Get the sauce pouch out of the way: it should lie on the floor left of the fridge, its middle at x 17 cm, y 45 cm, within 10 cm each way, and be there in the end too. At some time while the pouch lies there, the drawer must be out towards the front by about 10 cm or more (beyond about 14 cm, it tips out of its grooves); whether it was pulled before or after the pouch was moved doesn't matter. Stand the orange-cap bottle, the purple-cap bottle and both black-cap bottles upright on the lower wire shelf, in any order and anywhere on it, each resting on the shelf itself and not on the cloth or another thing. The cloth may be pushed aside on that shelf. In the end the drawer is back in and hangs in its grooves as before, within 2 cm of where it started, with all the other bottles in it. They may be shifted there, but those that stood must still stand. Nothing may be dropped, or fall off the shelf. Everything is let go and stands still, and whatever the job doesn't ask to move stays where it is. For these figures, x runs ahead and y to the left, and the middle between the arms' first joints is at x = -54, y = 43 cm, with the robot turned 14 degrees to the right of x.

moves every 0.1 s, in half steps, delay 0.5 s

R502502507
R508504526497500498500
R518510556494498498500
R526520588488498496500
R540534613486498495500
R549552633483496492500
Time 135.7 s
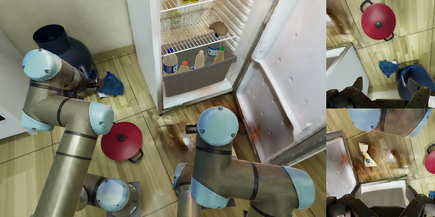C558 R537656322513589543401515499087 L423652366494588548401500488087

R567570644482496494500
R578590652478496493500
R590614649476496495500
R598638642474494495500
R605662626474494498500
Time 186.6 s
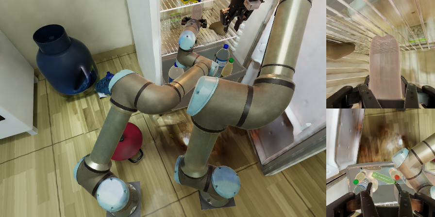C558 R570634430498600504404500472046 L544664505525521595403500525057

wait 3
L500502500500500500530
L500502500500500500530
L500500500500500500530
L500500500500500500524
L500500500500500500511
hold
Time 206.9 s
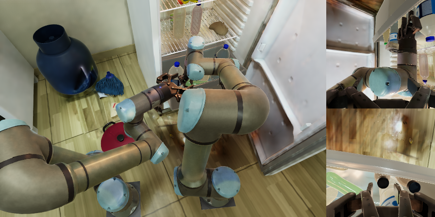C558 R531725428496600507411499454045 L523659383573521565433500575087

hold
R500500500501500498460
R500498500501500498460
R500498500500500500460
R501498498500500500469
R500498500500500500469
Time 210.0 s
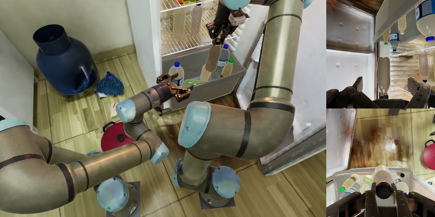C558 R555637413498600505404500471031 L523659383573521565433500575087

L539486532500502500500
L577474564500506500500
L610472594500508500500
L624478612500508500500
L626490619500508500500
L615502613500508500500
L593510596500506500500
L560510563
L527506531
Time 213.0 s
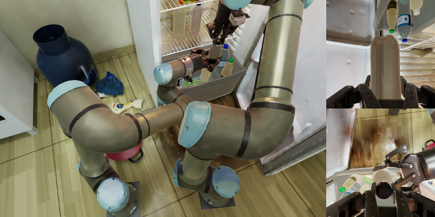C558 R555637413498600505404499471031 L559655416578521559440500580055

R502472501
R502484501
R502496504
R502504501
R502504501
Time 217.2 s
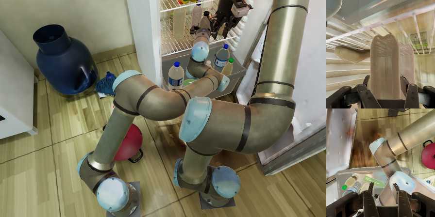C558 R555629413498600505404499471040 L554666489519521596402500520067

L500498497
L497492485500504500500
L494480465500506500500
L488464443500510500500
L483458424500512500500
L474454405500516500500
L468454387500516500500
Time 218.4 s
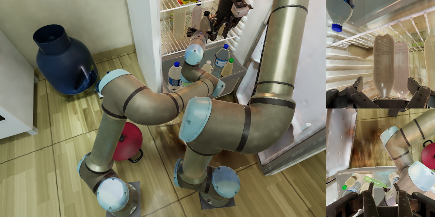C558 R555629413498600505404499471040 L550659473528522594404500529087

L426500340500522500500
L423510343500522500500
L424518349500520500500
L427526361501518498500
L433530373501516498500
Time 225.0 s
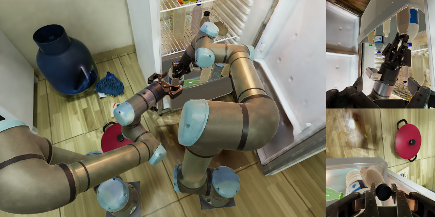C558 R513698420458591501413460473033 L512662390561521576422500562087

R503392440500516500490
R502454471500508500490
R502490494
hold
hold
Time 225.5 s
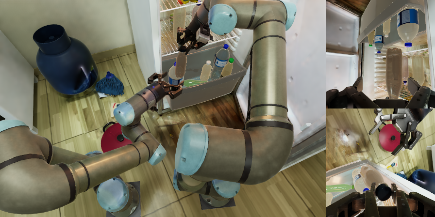C558 R518640407460591512408460500033 L512662390561521576422500562087

hold
L515482519
L546446562500504500500
L570414603
L560422599
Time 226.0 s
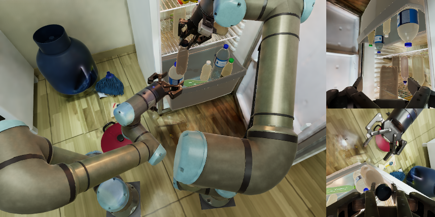C558 R518630402460591514409459505033 L512662390561521576422500562087

L533460553
L509490514
hold
hold
hold
L500500500502502501460
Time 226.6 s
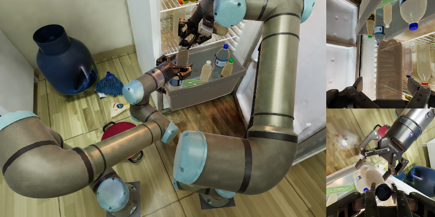C558 R518630402461591514409459506033 L522649405562521575423500564087

L500500500502502501460
L500500500500500500460
L500500500500500500460
L504498498500502500460
R496498499 L504498495500502500460
R496498499 L504498498500502500460
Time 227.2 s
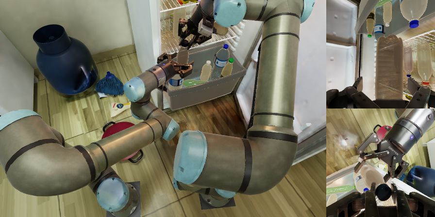C558 R518630402460591514409459506033 L522649406562521575423500564087

R496498499 L504498498501502498460
R496498499 L504498498
R496498499 L502498497
R496498499 L502498497
R496498499 L502498497
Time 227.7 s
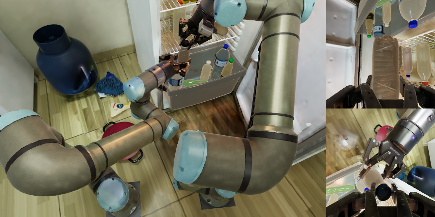C558 R519630402461591514409460506033 L522649406562521575423500564051

R496498499 L502498497
R496498499 L502498497
R496498499 L502498497
R496498499500498500519 L502498497
R496498499500498500519 L502498497
R496486499500498500519 L502498497
R498474499500500500512
R498466499
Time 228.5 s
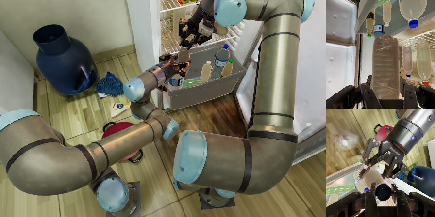C558 R519630402461591514409460506033 L522649406563521575423500564051

R498466499
R498468499
R500480500
R500492500
hold
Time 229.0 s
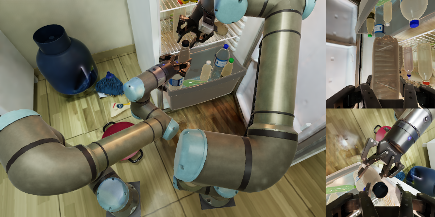C558 R518628402461591514409460505051 L522649406563521575423500564051

hold
L503498512499496502490
L510496550499488502490
L521494604499478502490
L528498652498470499490
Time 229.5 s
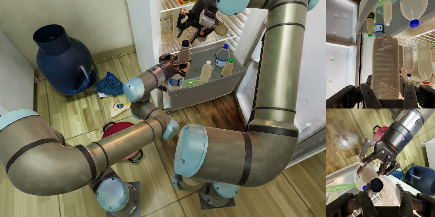C558 R518623402461591514409460506051 L522649406563520575424500564051

L531506684498462499490
L527522702497456500490
L522536705499454502490
L512552695500454500490
L503562674500458500490
L498564644500462500490
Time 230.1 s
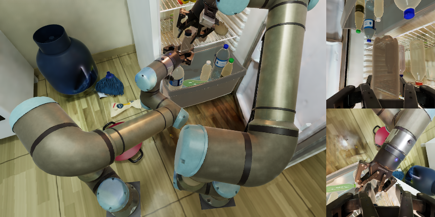C558 R518623402461591514409460505051 L526648425552521583415500553051

L495556609502470501490
L498538566502482501490
L498520529500492500490
L500506507
hold
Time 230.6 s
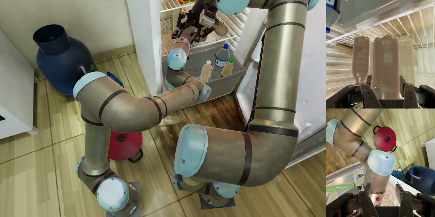C558 R518623402461591514409460505051 L529657469520521596402500520051

hold
hold
hold
L500506500
L500516500
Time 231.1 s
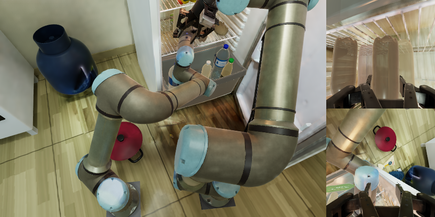C558 R518623402461591514409460505051 L529663480509521597400500510051

L500522500
L500518500
L500506500
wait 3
L500500500500500500536
L500500500500500500536
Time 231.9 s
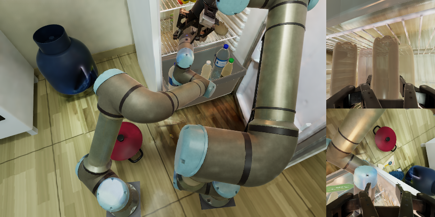C558 R518623402461591514409460505051 L529666480509521597400500509051

L500500500500500500536
L500500500500500500530
L500500500500500500517
L500500500500500500505
hold
hold
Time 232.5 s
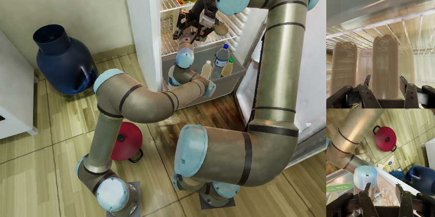C558 R518623402461591514409460505051 L529666480509521597400500509063

L500500493
L503496472500506500500
L505492441500512500500
L505488411500520500500
L504490382500524500500
L500492362500530500500
L493496341500532500500
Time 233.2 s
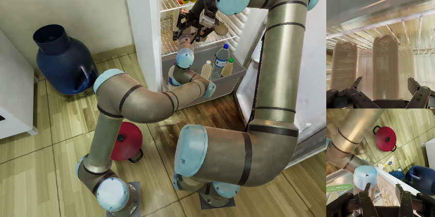C558 R518623402461591514409460505051 L529666480509521597400500510087

L484500329500534500500
L475506322500532500500
L468512325500532500500
L463518331501530498500
L464522347501528498500
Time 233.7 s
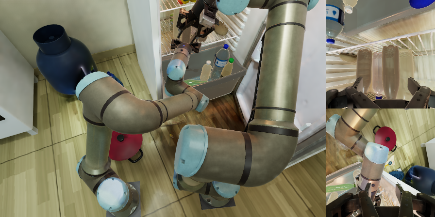C558 R518623402461591514409460505051 L529665456526521594404500527087

L464522369501524498500
L471518400502518501500
L480512437502512501500
L492504474
L498500493
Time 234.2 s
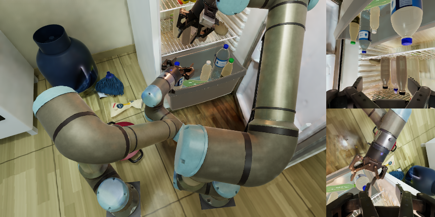C558 R518623402461591514409460505051 L523668416549521585413500550087

hold
hold
hold
hold
R502502501
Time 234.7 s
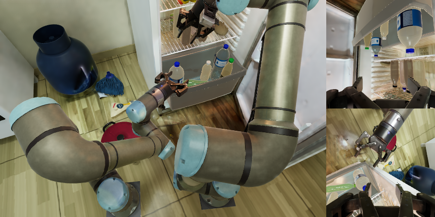C558 R518623402461591514409460505051 L518671399558521579420500559087

R508506509504498498500
R518514519509496494500
R531522531514492491500
R541526539518490489500
R550530546522488487500
R560534550525488484500
R568538552529486479500
R576542555531486476500
R583544553533484473500
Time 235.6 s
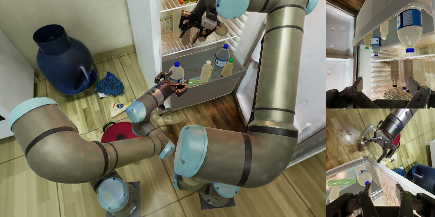C558 R521625405463591517407462501051 L518671399558521579420500559087

R590544553533484470500
R595544547532484464500
R598544542532484461500
R601542532532486459500
R603540523530486457500
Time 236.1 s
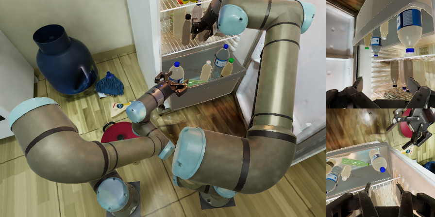C558 R534633417473591533404477485051 L518671399558521579420500559087

R602538515528488456500
R599534505526488452500
R596530496525492451500
R592528485520494450500
R587526475519496452500
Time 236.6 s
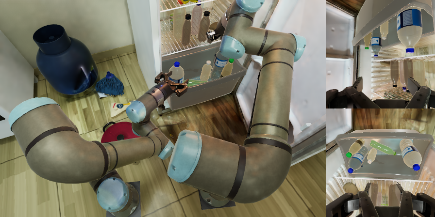C558 R558645428495583555406514470051 L518671399558521579420500559087

R578522467516496452500
R572518459515498454500
R564516456511500456500
R556512452509502459500
R548510451506504462500
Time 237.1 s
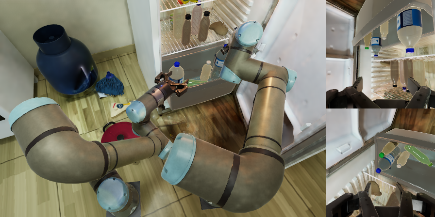C558 R578652429516570570419550469051 L518671399558521579420500559087

R540508450507504465500
R531508453504504468500
R526506457503504472500
R519502465503504480500
R515502474501502486500
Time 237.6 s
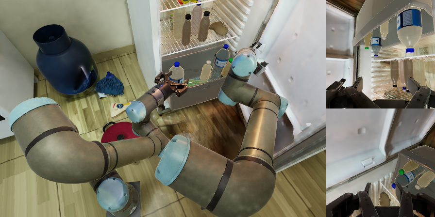C558 R595657419539550577446580475051 L518671399558521579420500559087

R508500483502502491500
R503500492
R501498496
hold
hold
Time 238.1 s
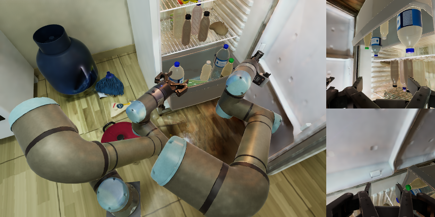C558 R602658410551538577464591479051 L518671399558521579420500559087

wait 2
R502502501
R501508508500498500500
R501516518501496498500
R502524527502494497500
R503532535505492496500
R501540541505492496500
R499550544505490496500
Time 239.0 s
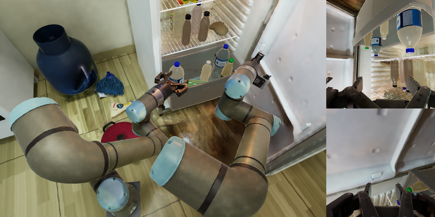C558 R602658409553536577467592480051 L518671399558521579420500559087

R496556545506488495500
R492562544508486493500
R488568542508488493500
R484574538508486493500
R475578533509486492500
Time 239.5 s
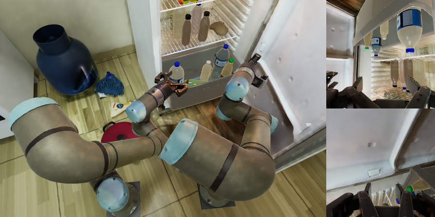C558 R603664416549532581470594481051 L518671399558521579420500559087

R471580525509484492500
R464582518509484492500
R460580510509484492500
R456578502508486489500
R452576494508486489500
